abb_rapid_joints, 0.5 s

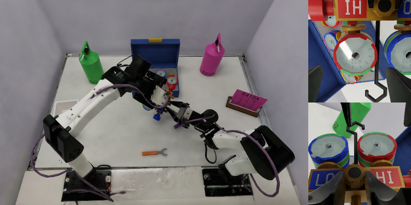R joints 32 78 17 72 -31 -31, 271 -47 200, 43 89 16, 68 -44 58, 22. L joints -43 95 99 -58 15 83, 314 12 251, 25 -58 -78, -69 45 -56, 71. Camera -173 20 939, 52 -1 -85, -2 -100 0
T_ROB_R: MoveAbsJ [32.1,78.4,17.4,72.2,-30.8,-30.9], vmax, fine, tool0;
T_ROB_R: g_MoveTo 21.9;
T_ROB_L: MoveAbsJ [-43.3,95.4,98.9,-57.8,15.0,82.7], vmax, fine, tool0;
T_ROB_L: g_MoveTo 70.7;

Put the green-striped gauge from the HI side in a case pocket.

T_ROB_R: g_MoveTo 0.0;
T_ROB_L: MoveAbsJ [-40.3,95.7,92.2,-47.4,21.7,81.7], vmax, fine, tool0;
T_ROB_L: g_MoveTo 70.5;
